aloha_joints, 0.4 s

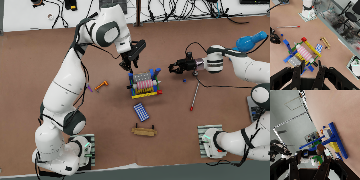R joints -17 41 24 -114 77 104 -34, 529 -216 148, -7 100 -7, -44 -9 -89, 64. L joints -21 42 -19 -47 -18 71 85, 474 64 389, -53 -25 -81, -71 65 27, 45. Camera 237 72 1203, 14 -1 -99, -7 -100 0
[-0.371, 0.733, -0.328, -0.813, -0.323, 1.235, 1.487, 0.51, -0.303, 0.723, 0.424, -1.992, 1.350, 1.823, -0.601, 0.73]

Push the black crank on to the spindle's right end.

[-0.496, 0.769, -0.316, -0.984, -0.073, 1.720, 1.956, 0.51, -0.385, 0.466, 0.619, -2.562, 2.180, 1.923, -1.377, 0.27]
